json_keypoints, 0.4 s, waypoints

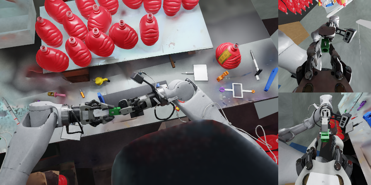R 378 48 224, -9 100 3, 49 7 -87, 47. L 380 84 228, -15 -98 -16, 86 -21 47, 25. Camera 163 35 1042, 31 -8 -95, -26 -97 0
{"right": {"points": [388.2, -71.7, 219.4, 361.0, 45.3, 252.4, 394.1, 50.2, 194.7]}, "left": {"points": [398.0, 201.1, 246.7, 399.9, 79.2, 238.3, 360.9, 88.6, 216.9]}}

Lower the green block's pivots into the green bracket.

{"right": {"points": [388.0, -69.3, 219.6, 372.3, 49.4, 232.3, 382.2, 50.9, 215.0]}, "left": {"points": [397.9, 201.3, 247.2, 389.0, 82.1, 232.6, 371.8, 86.2, 223.2]}}
